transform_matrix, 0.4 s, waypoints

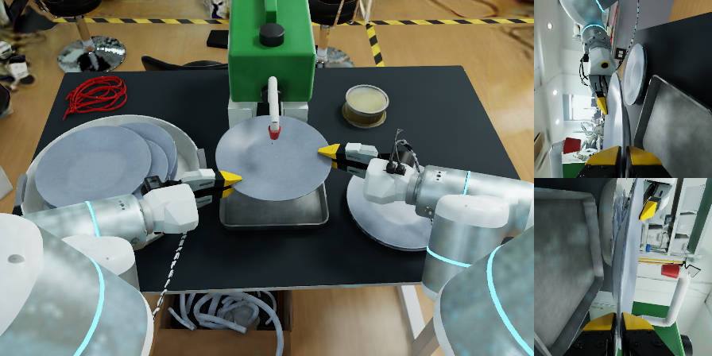R 701 -106 132, 43 88 -21, 3 22 97, 3. L 623 80 136, 43 -87 -23, -17 17 -97, 4. Camera 57 38 845, 63 -2 -78, -2 -100 1
right matrix: -0.902 0.026 0.431 0.701 0.426 0.221 0.877 -0.106 -0.073 0.975 -0.210 0.132; gripper: 0.003
left matrix: -0.886 -0.173 0.430 0.623 -0.457 0.170 -0.873 0.080 0.078 -0.970 -0.230 0.136; gripper: 0.004

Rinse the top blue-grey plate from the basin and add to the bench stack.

right matrix: -0.902 0.027 0.431 0.702 0.425 0.222 0.877 -0.106 -0.072 0.975 -0.212 0.131; gripper: 0.000
left matrix: -0.892 -0.171 0.419 0.623 -0.445 0.170 -0.879 0.080 0.079 -0.971 -0.228 0.137; gripper: 0.000
